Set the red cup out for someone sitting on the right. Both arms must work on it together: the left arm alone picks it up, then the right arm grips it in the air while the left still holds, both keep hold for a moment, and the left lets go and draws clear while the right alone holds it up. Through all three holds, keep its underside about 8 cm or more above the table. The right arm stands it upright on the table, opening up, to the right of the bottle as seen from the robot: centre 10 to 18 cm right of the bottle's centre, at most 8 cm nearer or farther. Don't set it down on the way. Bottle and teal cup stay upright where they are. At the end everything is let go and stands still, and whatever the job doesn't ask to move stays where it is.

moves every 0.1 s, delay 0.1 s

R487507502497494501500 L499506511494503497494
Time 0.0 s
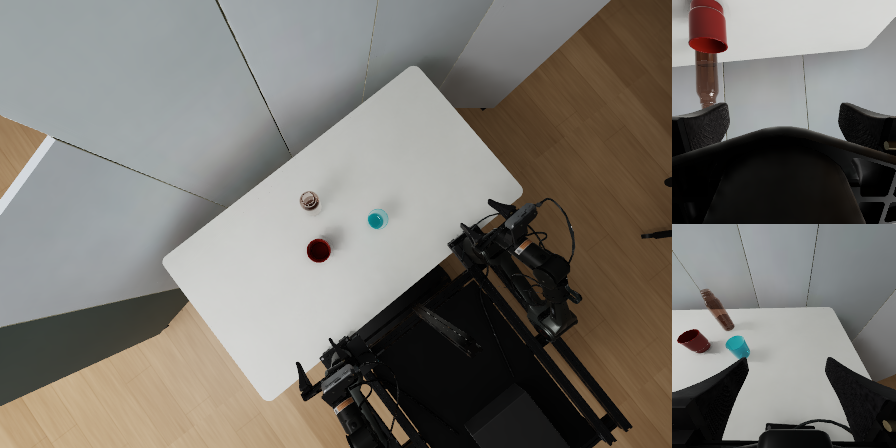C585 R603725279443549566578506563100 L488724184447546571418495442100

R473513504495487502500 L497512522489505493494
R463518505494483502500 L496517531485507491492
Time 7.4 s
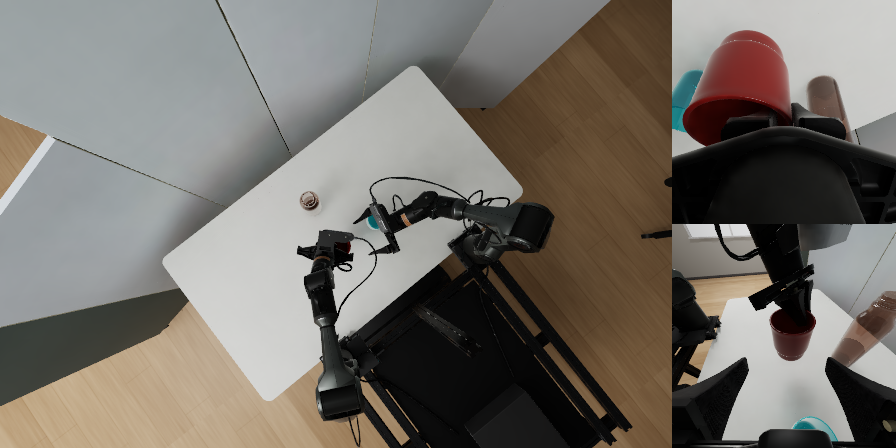C585 R522747261420546461458504591100 L499750259507588547401500515011

L511488499501508499490
L506492498500503499490
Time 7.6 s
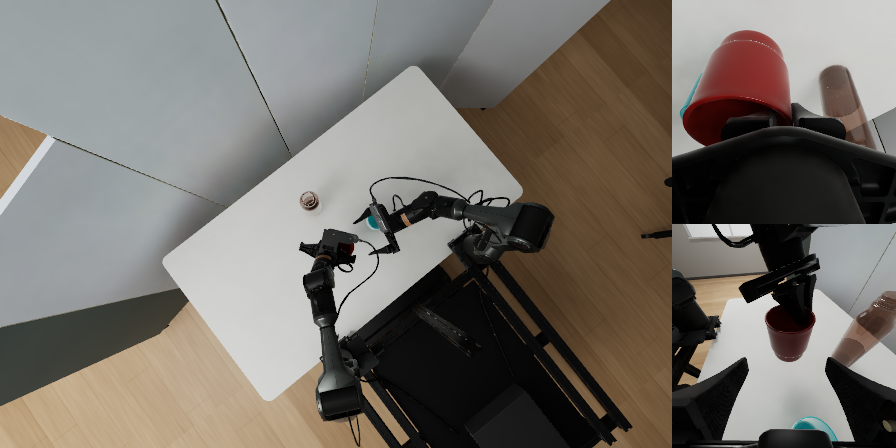C585 R522747261420546461458504591100 L501748259511588547403500523011

L505494498
L504494498
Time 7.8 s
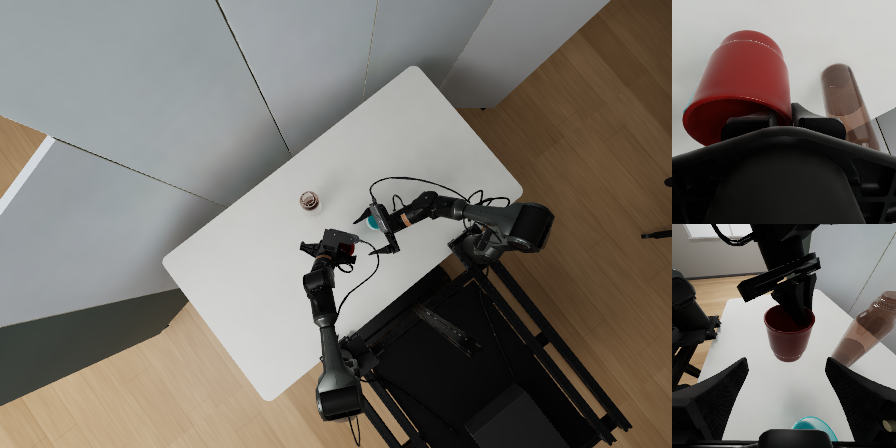C585 R522747261420546461458504591100 L501748259512588546403500524011

L504495498
L503495498
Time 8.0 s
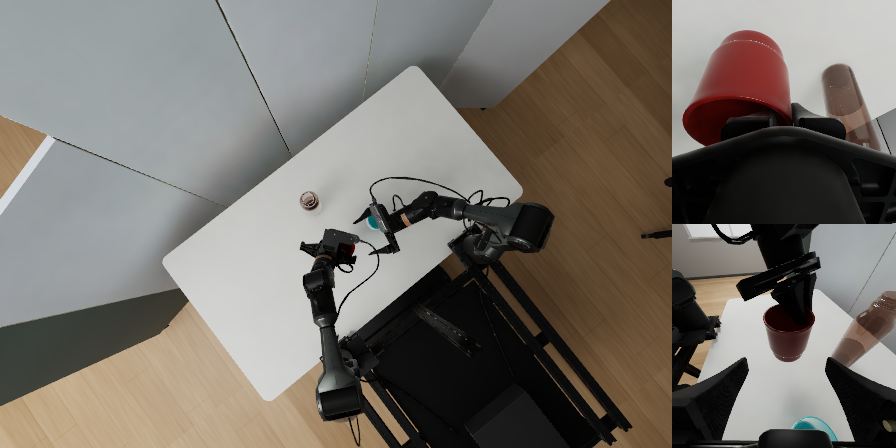C585 R522747261420546461458504591100 L502748259512588546403501524011

L503496499
L502498500
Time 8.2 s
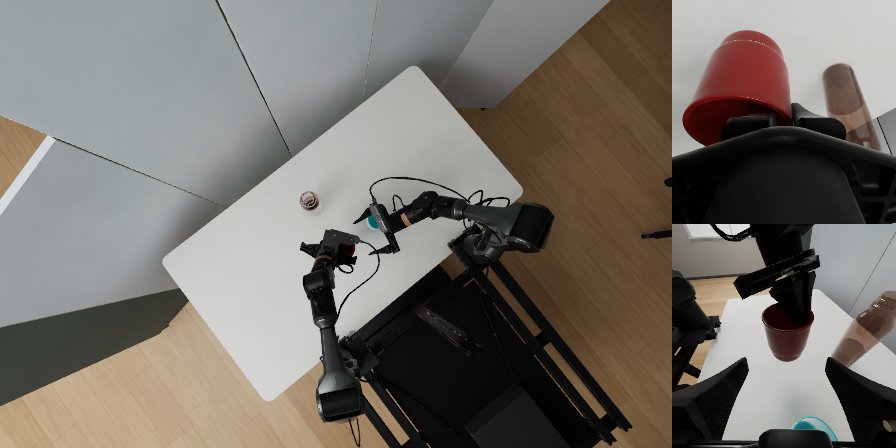C585 R522747261420546461458504591100 L502747259512588546403501524011

hold
hold
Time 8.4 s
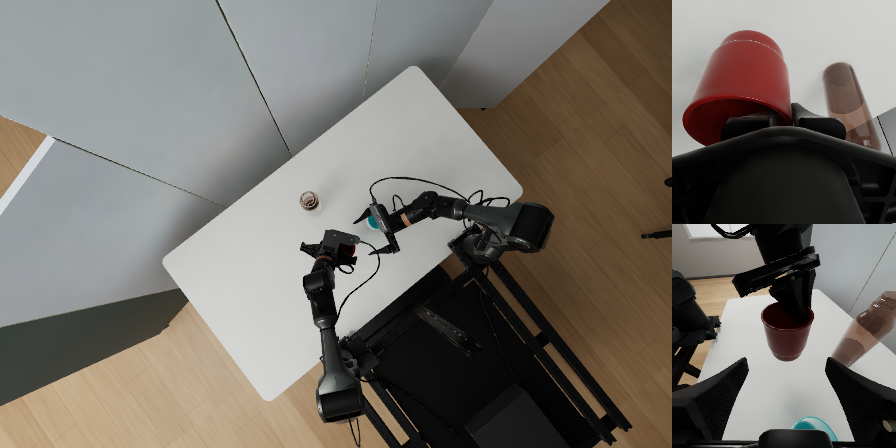C585 R522747261420546461458504591100 L502747259512588546403501525011

hold
R489503496
R477506493
R471508490
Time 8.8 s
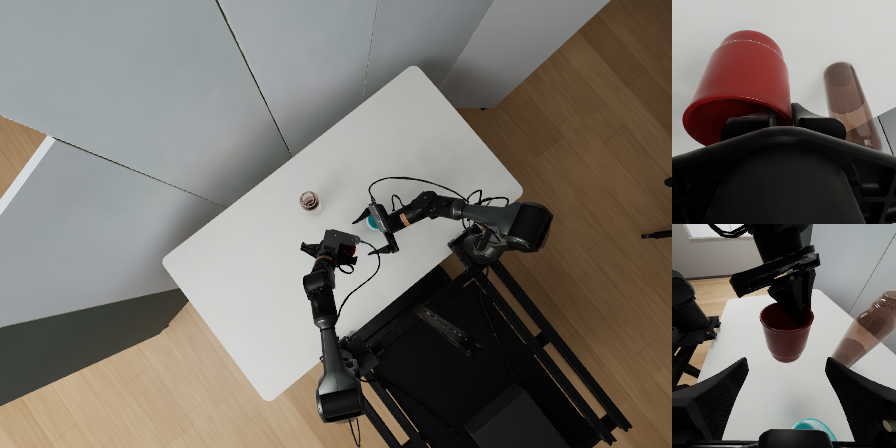C585 R521747260421546460457505590100 L502747259513588546403501525011

R471510490
R475510492
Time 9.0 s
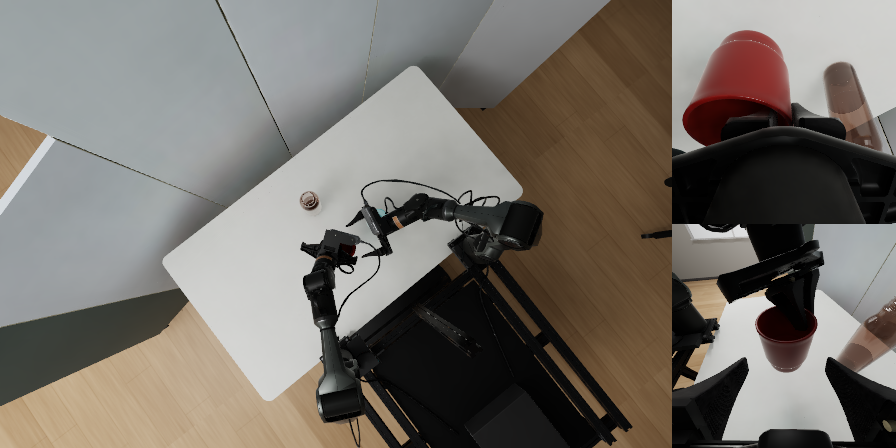C585 R516749258421546459457505590100 L502747259513588546403501525011

R478510493
R482509494
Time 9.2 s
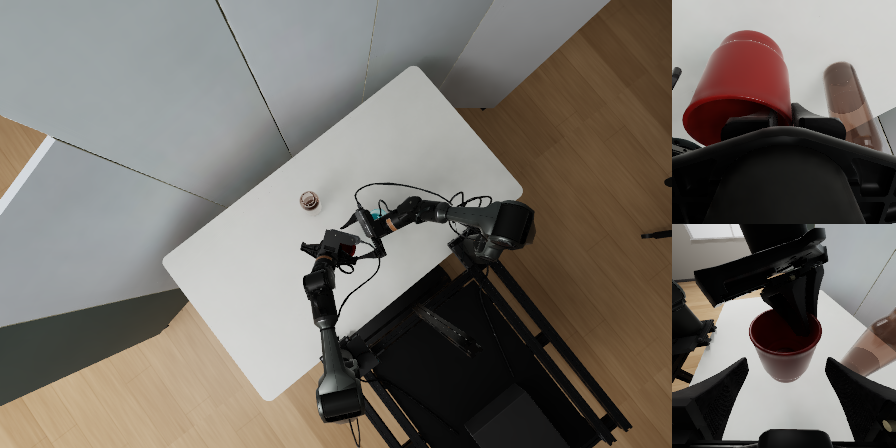C585 R512750257421546460457505590100 L502747259513588546403501525011

R484508494
R487507495
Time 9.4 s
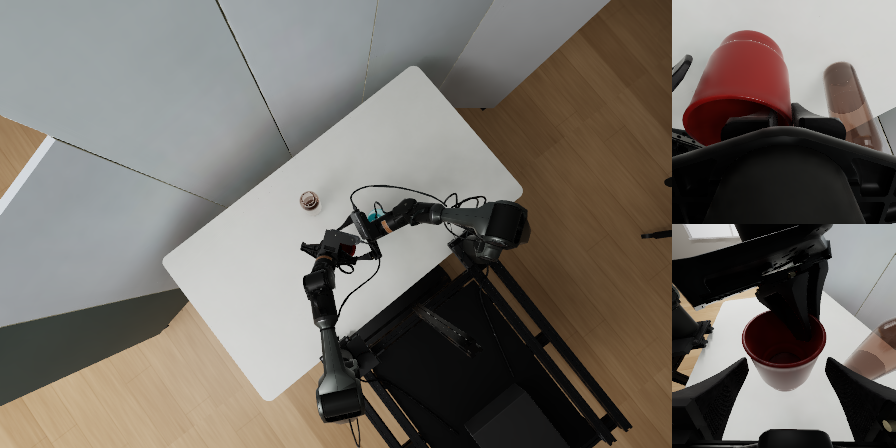C585 R509752255421546460457505590100 L502747259513588546403501525011

R489506495
R491506496
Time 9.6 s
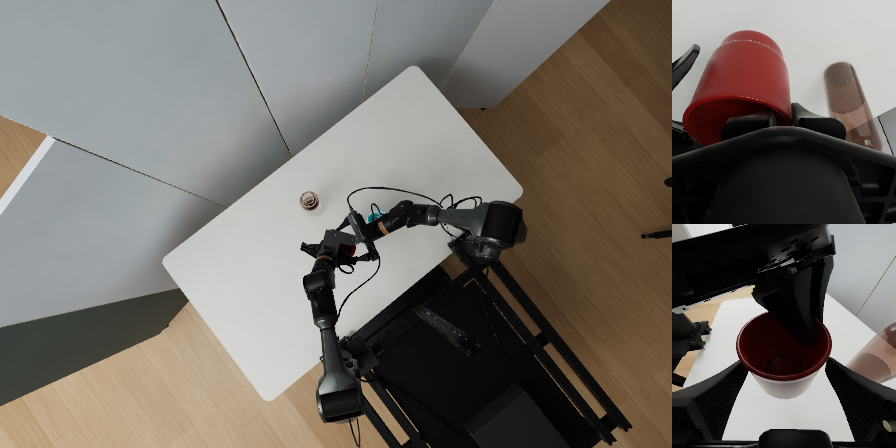C585 R507753254421546460457505590100 L502747259513588546403501525011

R491505496
R494504498
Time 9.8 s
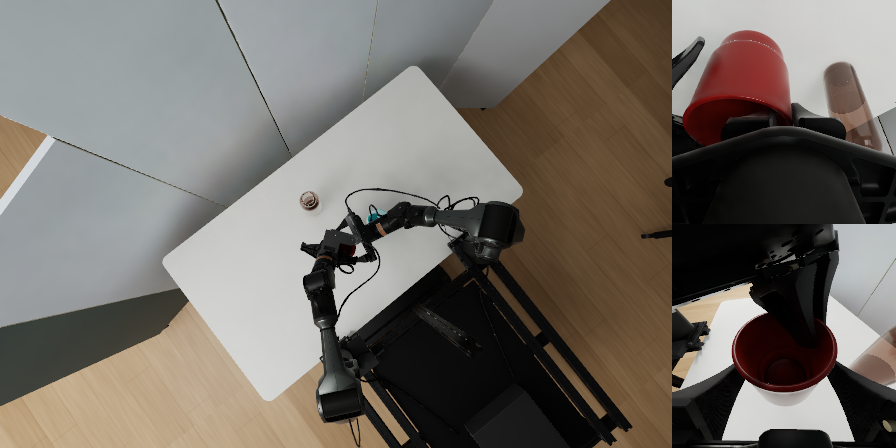C585 R506754254421546460457505590100 L502747259513588546403501525011

R497502500
R499501500501501500460
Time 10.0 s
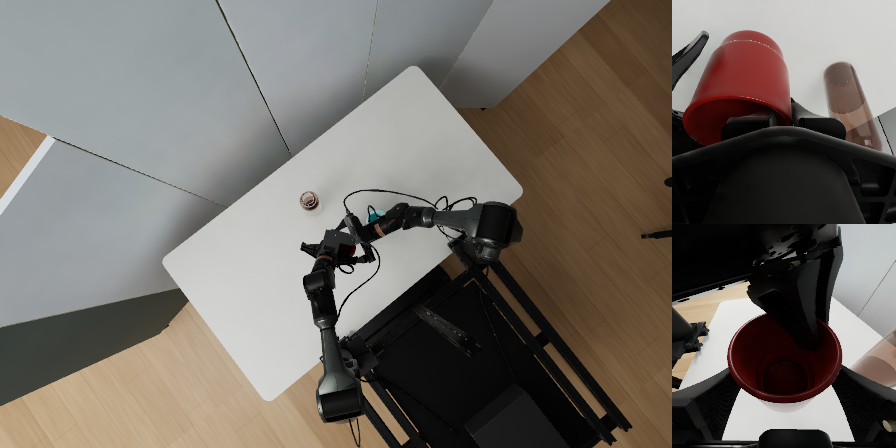C585 R505754253421546460457505590100 L502747259513588546403501525011

R499501500501501500460
R499501501501501500460
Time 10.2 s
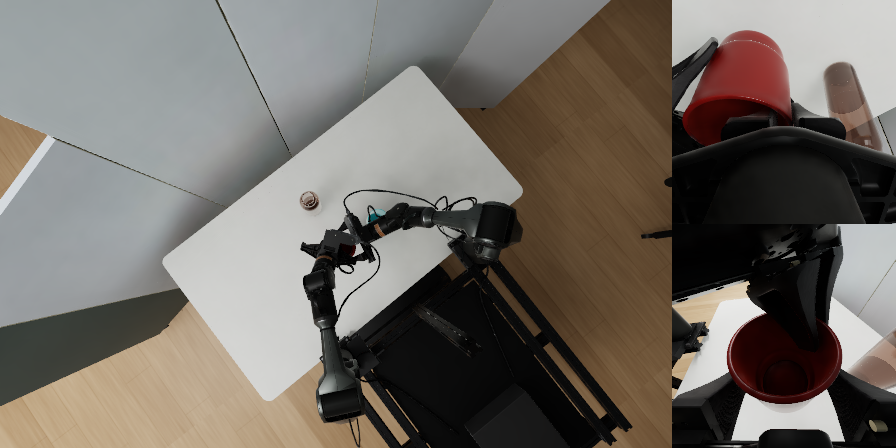C585 R505754253421546460457505590081 L502746259512588546403501525011

R499501502501501500460
R499501501501501500460
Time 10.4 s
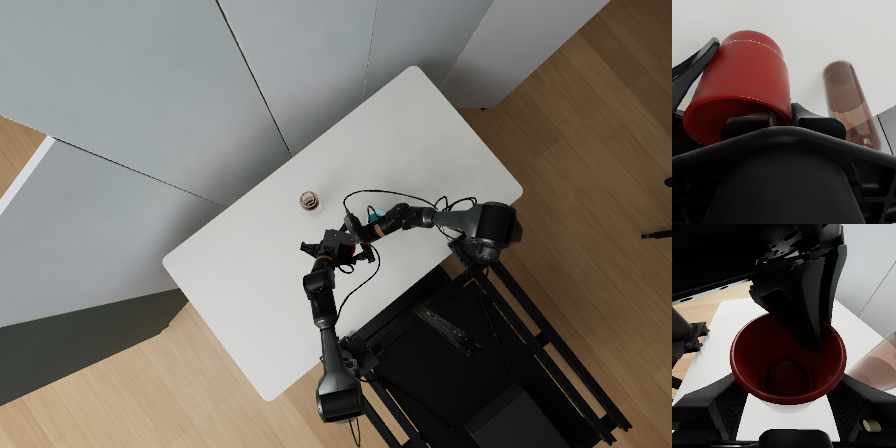C585 R505754253421546460457505590078 L502746259512588547403501525011

R499501501501501500460
R500502501
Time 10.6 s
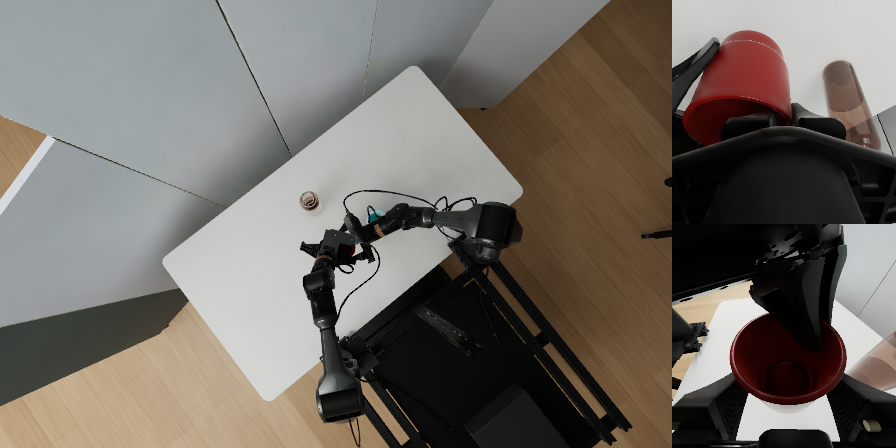C585 R504754253421546460458505590078 L502746259512588547403500525011

R500502501
hold
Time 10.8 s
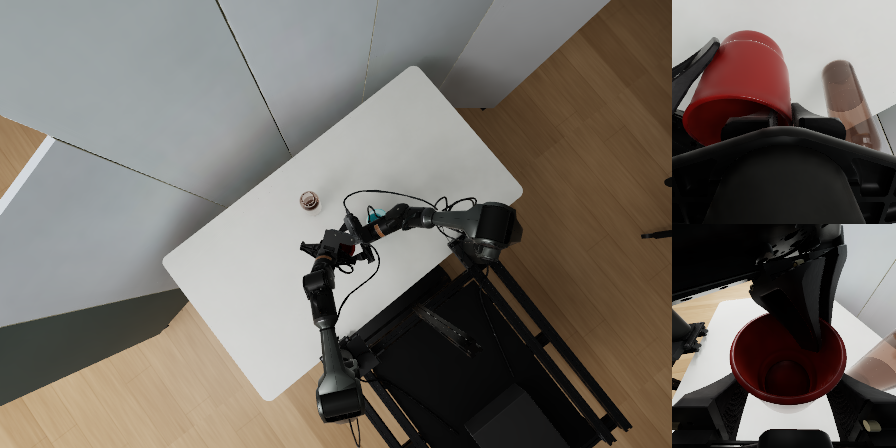C585 R504754253420546461458505591078 L502746259512588547403500525011

hold
hold
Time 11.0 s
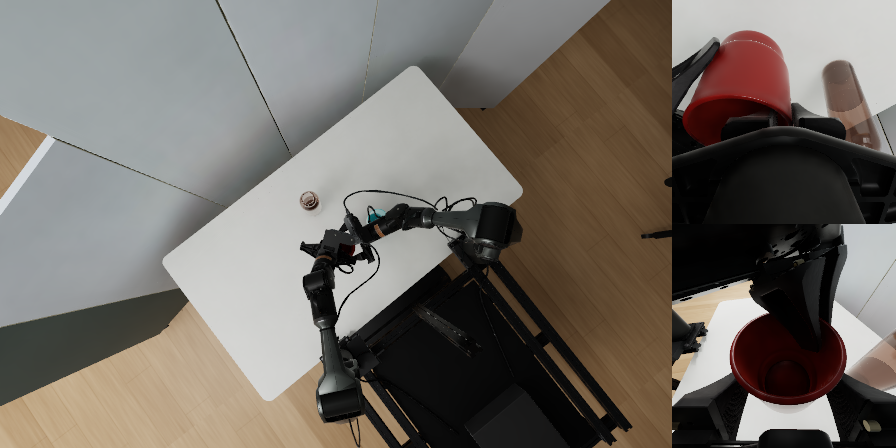C585 R504754253420546461458504591078 L502746259512588547403500525011

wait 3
L501500499500500499529
L501500499500500499529
L500500499500501500520
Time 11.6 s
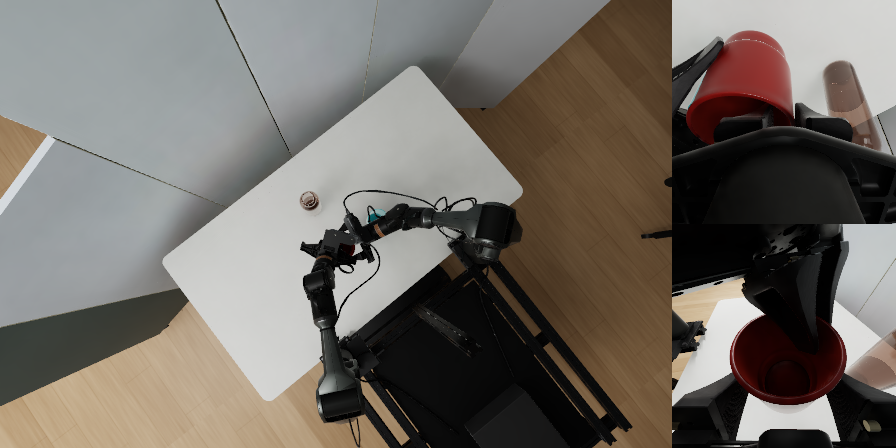C585 R504755254420547462459504591078 L502746259513588547403502524027

R500495497 L497500500
R500494496 L496500500
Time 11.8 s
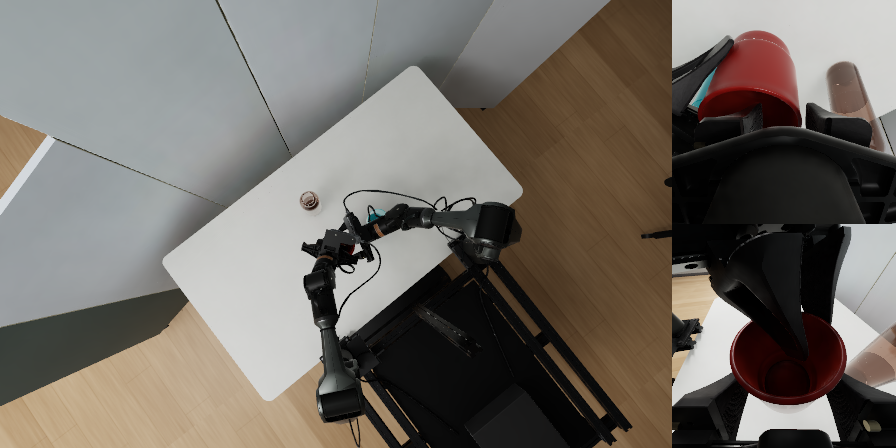C585 R504756254421548463459504591078 L503746259514588546403503524039

R500494496 L497500500
R500495497 L497500500
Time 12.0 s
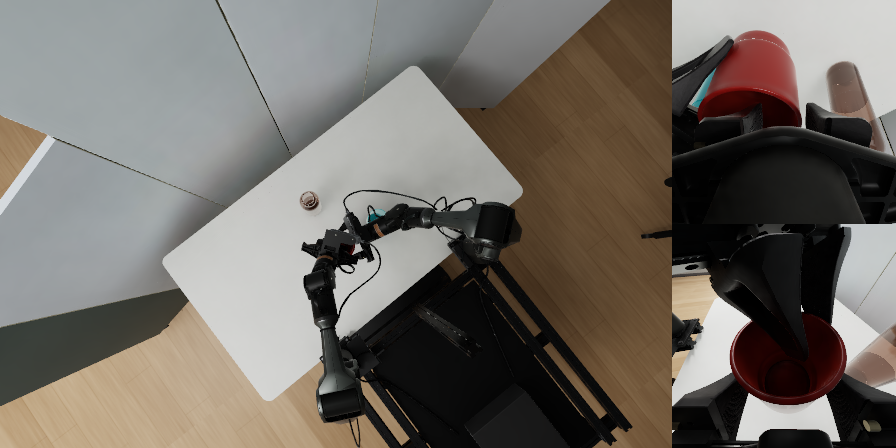C585 R504756254421548463459504591078 L503746259514588546403502524039

R500496498 L496487493
R500497498 L494474487
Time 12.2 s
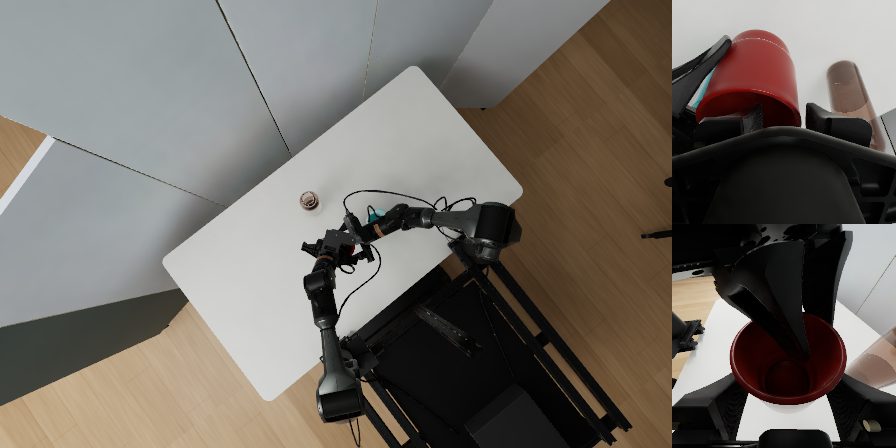C585 R504756254420547462459504591078 L503746259514588546403502525039

R500498499 L494476488
L493472486501499501500
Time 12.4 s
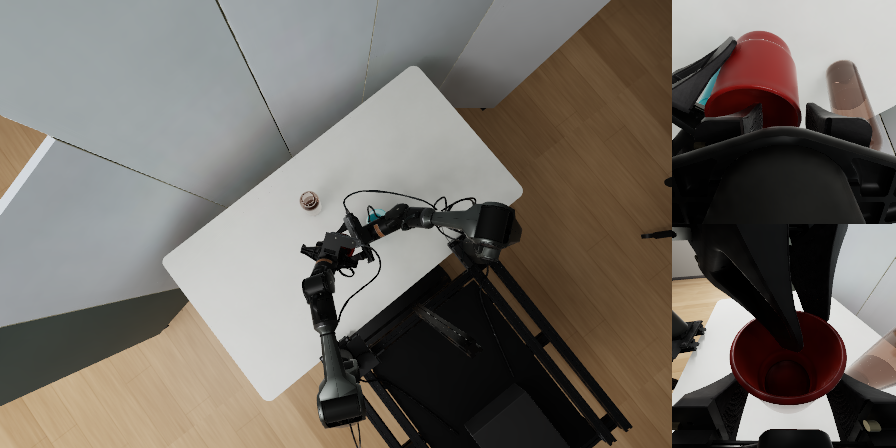C585 R504755253420547461458504591078 L503742256514587546403502525039

L491469482
L491468481501498501500
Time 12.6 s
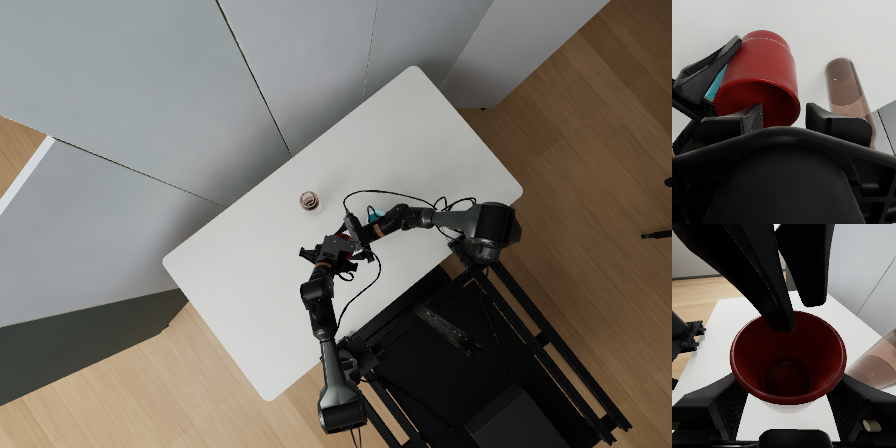C585 R504755253420547461458504591078 L502738254514587547403502526039

L490469476502495502500
L489471472503493503500
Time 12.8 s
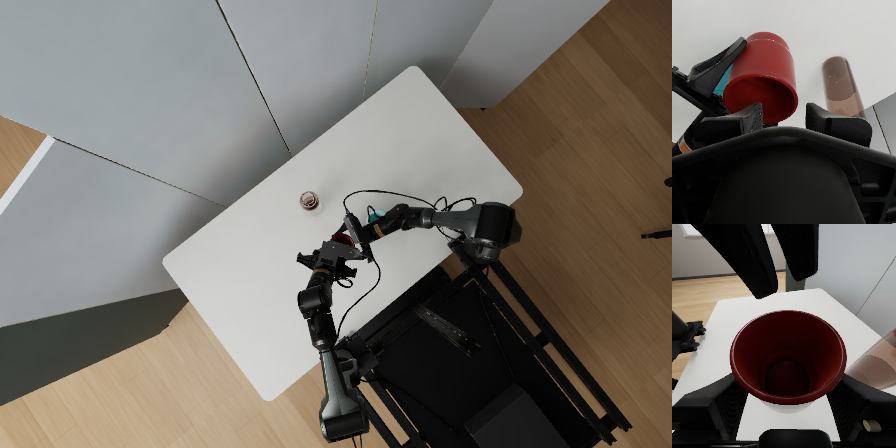C585 R504755253420547461458504591078 L501732251514587548403502525039

L490477475502493503500
R501499511500502500490 L491484475502492502540
